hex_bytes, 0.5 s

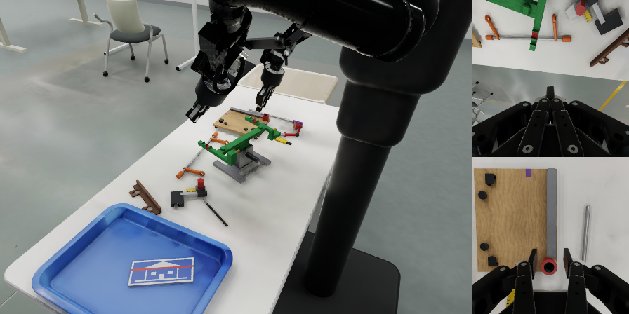R 102 603 1130, -23 96 13, 47 -1 88, 39. L -110 450 773, -42 82 40, -48 17 -86, 0. Camera 677, 0 60 80, 100 -1 0

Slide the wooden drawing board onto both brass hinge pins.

8048029588008008008CE802804801800800800FFF
